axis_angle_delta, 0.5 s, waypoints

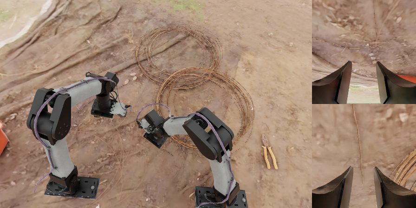R 256 -38 248, 17 24 -95, 87 -49 3, 36. L 340 275 371, 0 14 -99, -100 8 1, 43. Camera -102 -26 1157, 55 2 -84, 7 -100 3

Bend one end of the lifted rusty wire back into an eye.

right position: 0.3 1.2 -3.4; rotation: 0.38 -0.51 0.77 2.9; gripper: 3.6
left gripper: 4.0
